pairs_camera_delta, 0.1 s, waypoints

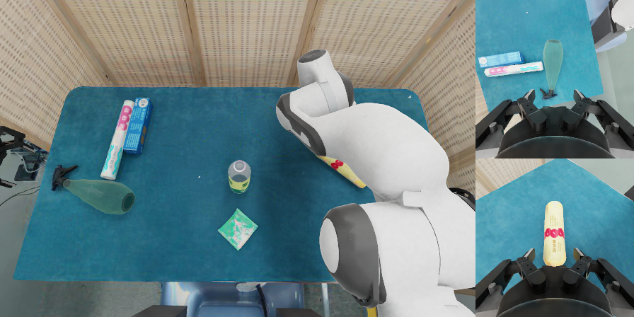R 306 -49 874, 38 62 68, -66 70 -27, 85. L -549 22 671, 17 40 90, -25 90 -35, 85. Camera 890, 0 -36 -93

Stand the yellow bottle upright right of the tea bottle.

R: position x=+4 y=+5 z=+6 rotation rx=+0.3 ry=-0.2 rz=+0.0 grip=+1 | L: position x=+0 y=+0 z=+0 rotation rx=-0.2 ry=-0.2 rz=+0.2
